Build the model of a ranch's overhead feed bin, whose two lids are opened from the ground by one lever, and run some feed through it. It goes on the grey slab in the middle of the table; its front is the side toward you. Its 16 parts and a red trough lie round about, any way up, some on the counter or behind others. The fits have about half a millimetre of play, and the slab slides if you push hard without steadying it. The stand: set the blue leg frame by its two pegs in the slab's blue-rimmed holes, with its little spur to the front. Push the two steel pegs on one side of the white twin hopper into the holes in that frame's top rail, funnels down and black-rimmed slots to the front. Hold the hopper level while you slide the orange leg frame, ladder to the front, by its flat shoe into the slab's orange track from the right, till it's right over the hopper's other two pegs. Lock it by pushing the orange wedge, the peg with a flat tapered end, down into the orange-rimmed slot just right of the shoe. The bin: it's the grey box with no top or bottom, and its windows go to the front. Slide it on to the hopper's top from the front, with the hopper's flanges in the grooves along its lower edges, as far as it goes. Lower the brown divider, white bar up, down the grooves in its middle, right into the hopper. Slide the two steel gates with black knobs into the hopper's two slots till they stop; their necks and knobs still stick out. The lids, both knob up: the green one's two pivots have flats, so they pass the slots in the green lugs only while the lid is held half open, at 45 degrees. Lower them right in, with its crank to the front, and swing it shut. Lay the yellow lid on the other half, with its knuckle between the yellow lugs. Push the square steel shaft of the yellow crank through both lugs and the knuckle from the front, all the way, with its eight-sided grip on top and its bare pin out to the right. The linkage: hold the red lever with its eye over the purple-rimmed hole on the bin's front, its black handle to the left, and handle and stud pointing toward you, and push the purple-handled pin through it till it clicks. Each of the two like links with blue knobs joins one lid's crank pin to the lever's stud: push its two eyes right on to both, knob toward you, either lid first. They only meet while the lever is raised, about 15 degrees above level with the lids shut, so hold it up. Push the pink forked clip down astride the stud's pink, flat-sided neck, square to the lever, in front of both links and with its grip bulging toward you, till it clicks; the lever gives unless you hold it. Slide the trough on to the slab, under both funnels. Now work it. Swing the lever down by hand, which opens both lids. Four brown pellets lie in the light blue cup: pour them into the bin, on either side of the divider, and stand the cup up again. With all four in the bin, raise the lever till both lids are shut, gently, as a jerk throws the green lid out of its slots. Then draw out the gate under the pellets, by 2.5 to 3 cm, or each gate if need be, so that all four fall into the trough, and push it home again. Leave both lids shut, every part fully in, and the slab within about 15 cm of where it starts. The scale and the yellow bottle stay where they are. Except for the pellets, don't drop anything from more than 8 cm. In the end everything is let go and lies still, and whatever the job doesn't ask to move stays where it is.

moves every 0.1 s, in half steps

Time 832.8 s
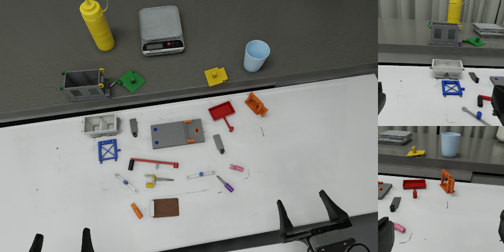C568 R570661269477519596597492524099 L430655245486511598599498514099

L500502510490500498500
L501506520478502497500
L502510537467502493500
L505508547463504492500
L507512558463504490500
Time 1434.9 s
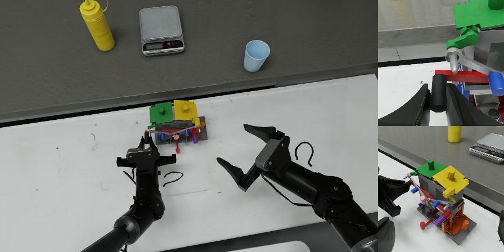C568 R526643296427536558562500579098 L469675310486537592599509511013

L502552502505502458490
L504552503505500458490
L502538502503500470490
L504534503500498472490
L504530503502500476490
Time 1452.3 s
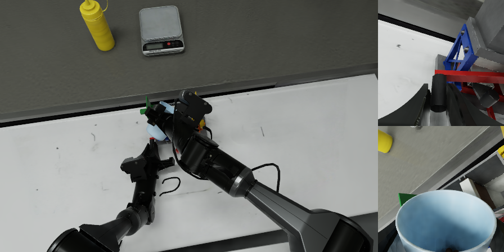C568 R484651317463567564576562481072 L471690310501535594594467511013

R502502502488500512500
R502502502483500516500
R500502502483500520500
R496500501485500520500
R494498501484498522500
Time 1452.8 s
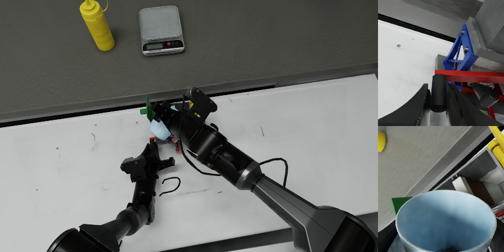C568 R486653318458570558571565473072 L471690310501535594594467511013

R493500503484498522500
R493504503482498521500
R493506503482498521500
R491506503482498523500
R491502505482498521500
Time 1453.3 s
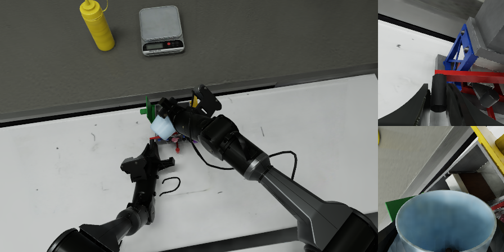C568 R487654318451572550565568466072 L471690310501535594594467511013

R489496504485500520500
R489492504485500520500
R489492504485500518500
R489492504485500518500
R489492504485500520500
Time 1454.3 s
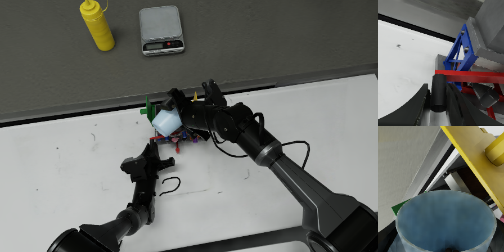C568 R488653319441571538555570455072 L471690310501535594594467511013

R486494502483500520500
R484492499483500520500
R484490497480500521500
R482486497480500521500
R483484495478500523500
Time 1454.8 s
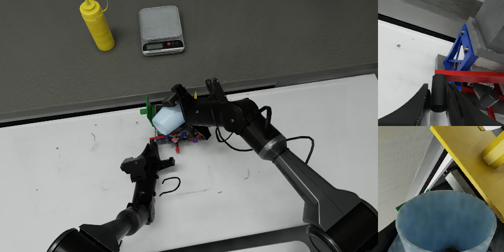C568 R488652320435569532549570448072 L471690310501535594594467511013

R483484495478500523500
R483486495476500524500
R481486495476498524500
R481484495476498526500
R481482495474498526500
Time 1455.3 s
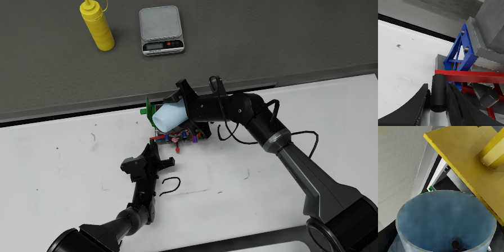C568 R488650320430566526543569441072 L471690310501535594594467511013

R483482495471498528500
R483480493471498528500
R483480491471496530500
R483474491471496530500
R483470491471496532500
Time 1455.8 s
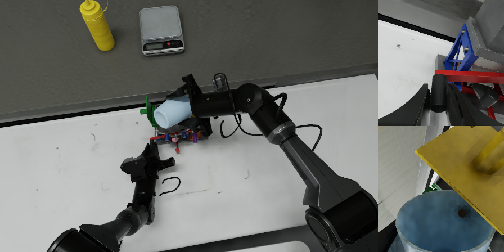C568 R489649321423562519535564432072 L471690310501535594594467511013

R481466491471496532500
R482464489471496532500
R482464489469494531500
R485464490468494533500
R485464492468494533500
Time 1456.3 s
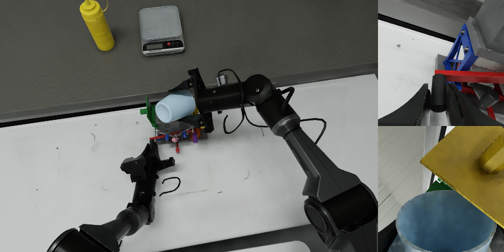C568 R490646323418556513530560426072 L471690310501535594594467511013

R485464492468494535500
R485464490468494533500
R486464488470494534500
R486464488471494532500
R486462488472492534500
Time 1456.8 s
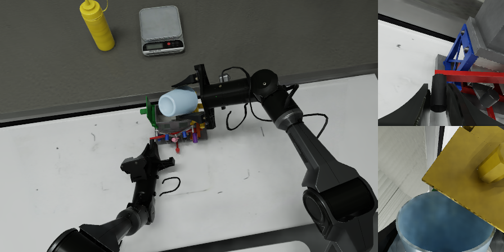C568 R491645325413549508523553418072 L471690310501535594594467511013

R477466480487492520500
R470472471503492509500
R465474466512494498500
R465476464519496493500
R469480467519496493500
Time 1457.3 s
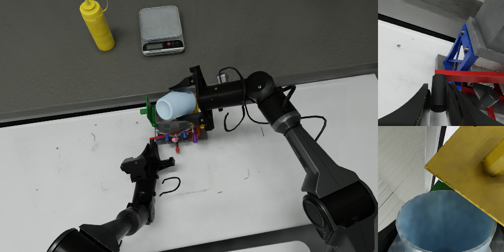C568 R490646323418555512529559425072 L471690310501535594594467511013

R472484471515496494500
R476490476513496494500
R477492480513498494500
R477494480515500494500
R477494482515500494500
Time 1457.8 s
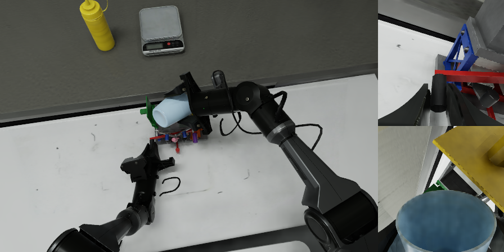C568 R488647321425563520538566435072 L471690310501535594594467511013

R478492484518500491500
R480490487520502489500
R482490487520502487500
R483490489523502485500
R483492491523502485500
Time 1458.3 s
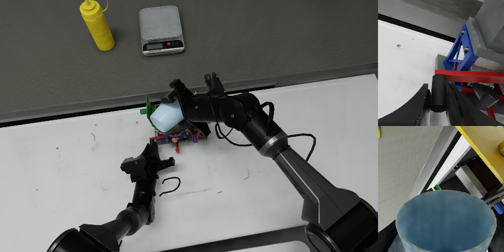C568 R487648320437570533552570450072 L471690310501535594594467511013

R485492494525504486500
R483490493527504486500
R483486493529504484500
R483484493529502482500
R483484493531502483500
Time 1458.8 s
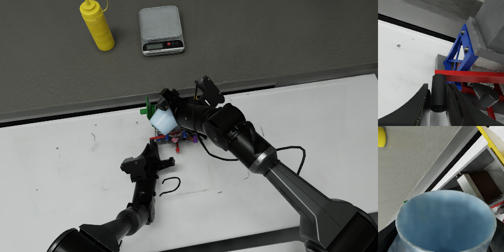C568 R487648319450572548564568464072 L471690310501535594594467511013

R483484493531502483500
R483484493533502483500
R483486495533502481500
R485486495534500479500
R486488498522500487500
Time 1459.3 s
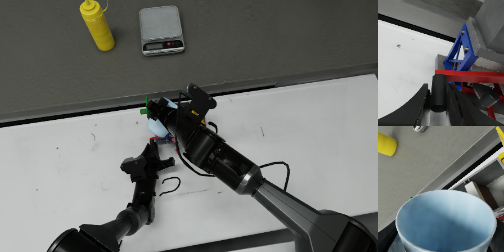C568 R485645317461567563574563478072 L471690310501535594594467511014

R490496498511500494500
R496502499
R496506499
R494506497
R494506497
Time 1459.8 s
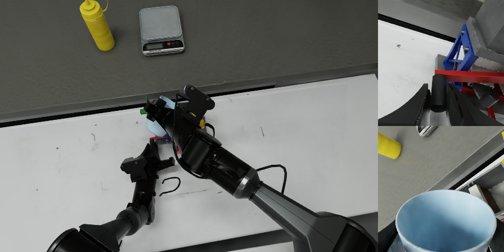C568 R485644317463565566576563481072 L471690310501535594594467511014

R496506499
R498506500
R498504502
R498504500
R498504500
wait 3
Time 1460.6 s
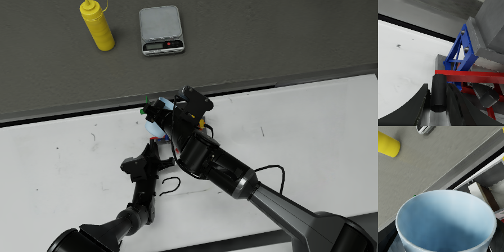C568 R484645317463565566576562481072 L471690310501535594594467511014

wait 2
R517472519508498503500
R537446536515496506500
R556418556525492508500
R565396563533490511500
R565408561536488506500
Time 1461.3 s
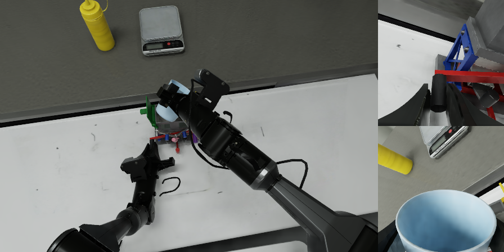C568 R493635326460556572575565491072 L471690310501535594594467511014

R560428558536488502500
R551448549530490501500
R549466550529492499500
R552474553527494496500
R556478556529494495500
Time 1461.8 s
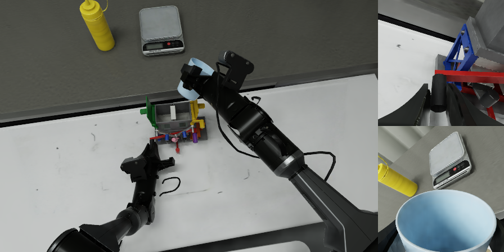C568 R505630338459545579579561507072 L471690310501535594594467511014

R558482558530494493500
R557484560530496493500
R557486562532498491500
R559490564532500491500
R559496564532500489500
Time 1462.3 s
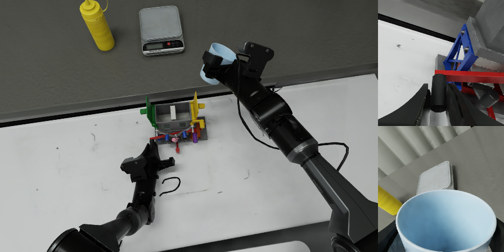C568 R518630350462535586585550517072 L471690310501535594594467511014

R557494562530500489500
R557494560532502487500
R559492560532502487500
R556490556532504489500
R556498556530508491500
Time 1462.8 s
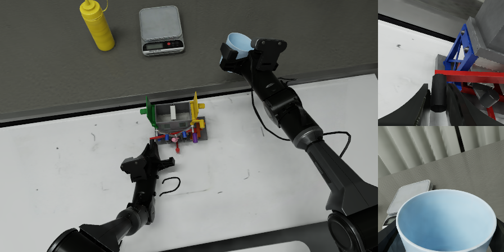C568 R530634362466526591591532525072 L471690310501535594594467511014

R558502556530510489500
R555502551530510491500
R553510549526510490500
R552518545524510490500
R552522543524510490500
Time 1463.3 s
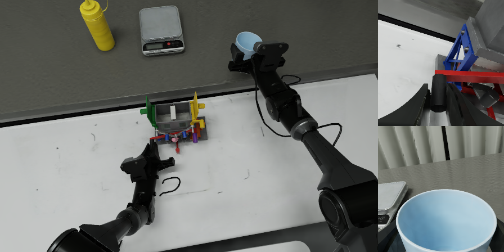C568 R539644372472520594596515525072 L471690310501535594594467511014

R554526543522512489500
R554528541522512489500
R553524539520512491500
R540496527518510499500
R535484524518510503500
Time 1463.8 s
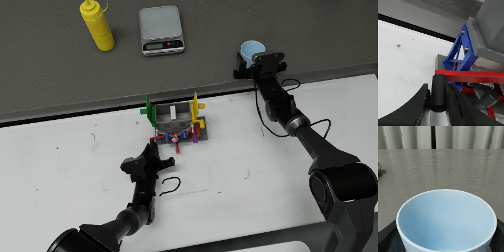C568 R546659378477521595597501523072 L471690310501535594594467511014

R531474521519510505500
R531472523521510505500
R529466519519510507500
R526468514517510509500
R523476510513508508500
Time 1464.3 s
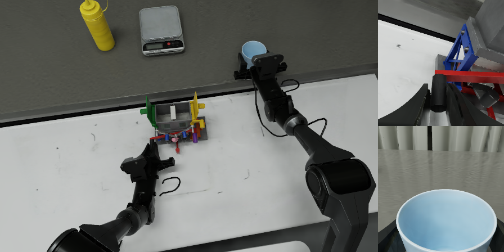C568 R548662380479517596597498522072 L471690310501535594594467511014

R521480507513508510500
R521484507511508510500
R521488507509508509500
R521494505507508509500
R521500505507508509500
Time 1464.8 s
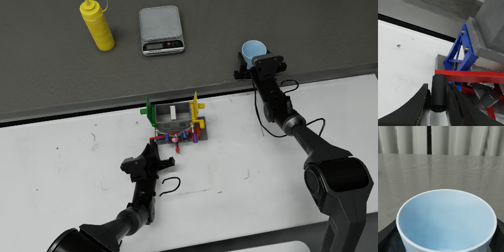C568 R548662381479514597598498522072 L471690310501535594594467511014

R519500505505508507500
R522500503505508507500
R522500503503508507500
R520500503501508506500
R520500501501508506500
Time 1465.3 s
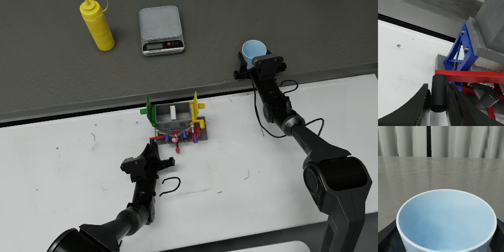C568 R548662381479512597598498521072 L471690310501535594594467511014

R520500501501508506500
R518500501501506506500
R514500500
R510498500
R506500501
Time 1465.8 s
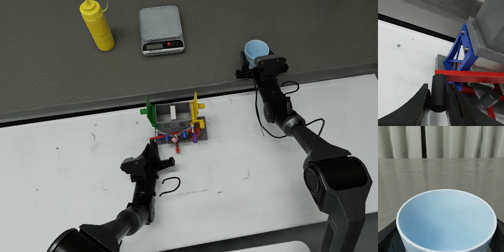C568 R550662382481511598598500519072 L471690310501535594594467511014

hold
hold
hold
R500500500500500500528 L500498500500500502490
R500498500500500500528 L500496500
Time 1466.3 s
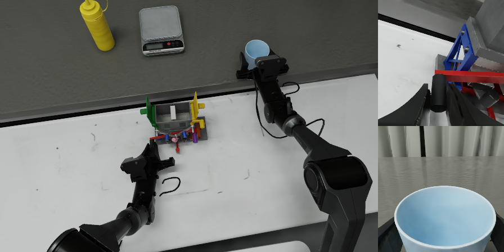C568 R551664382482513597598500518089 L471690310501535594594467511014

R500492490502500500517 L498494500499500506490
R497472483 L498490500499500508490
R499458467506498501500 L498486500498500510490
R501442458510498502500 L498482500498500512490
R499430441512498502500 L498480500498500514490
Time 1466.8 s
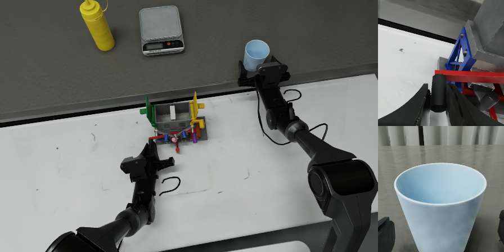C568 R553666375483518597598501518098 L470689310499536593595472512014

R499428429512496502500 L498480502497500516490
R495434430512496502500 L500480502500502514490
R481440428510490502500 L500480502500502514490
R465446426506484499500 L500480502500502514490
R454452422504478499500 L502480502497502516490
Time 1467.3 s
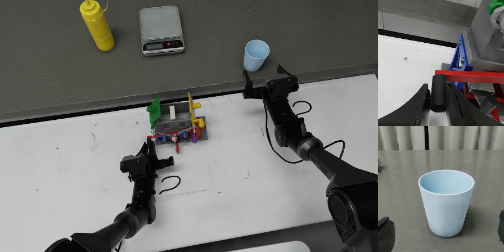C568 R553658360479517596598500521098 L469686310496536593597480512014

R450456419502474498500 L502478502497502516490
R448464419500472498500 L502478502497502516490
R450470419498472498500 L502478502497502516490
R450476419496472497500 L504476501497502518490
R450480417493470495500 L504474501497502518490
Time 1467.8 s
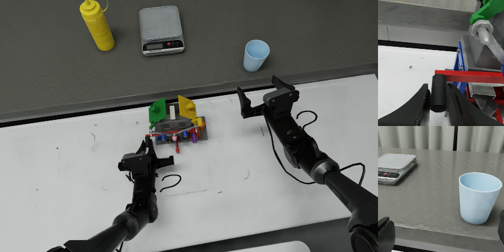C568 R545652343463519591593499538098 L468682310492537593599491512014

R456486430493472495500 L504476503497502516490
R459490429490472496500 L504476503497502518490
R459492425490472496500 L506474503499502520490
R470498445490478498500 L506478503499502516490
R470500445490478496500 L506476503497502516490
